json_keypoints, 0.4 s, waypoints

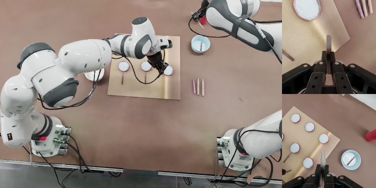R 522 -228 381, 22 18 -96, 64 -77 0, 10. L 339 -86 146, -26 -36 -90, -47 -76 44, 7. Camera -150 0 1206, 31 2 -95, 7 -100 1
{"right": {"points": [495.1, -250.3, 495.6, 512.5, -216.9, 380.7, 531.3, -239.8, 380.7]}, "left": {"points": [370.3, -42.8, 253.0, 332.9, -96.7, 151.6, 345.8, -75.9, 139.4]}}

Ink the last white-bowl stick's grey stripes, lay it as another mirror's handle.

{"right": {"points": [495.3, -250.2, 495.4, 515.8, -220.5, 380.6, 528.5, -236.0, 380.6]}, "left": {"points": [338.5, -116.1, 209.7, 329.5, -137.8, 91.6, 332.5, -117.9, 89.4]}}
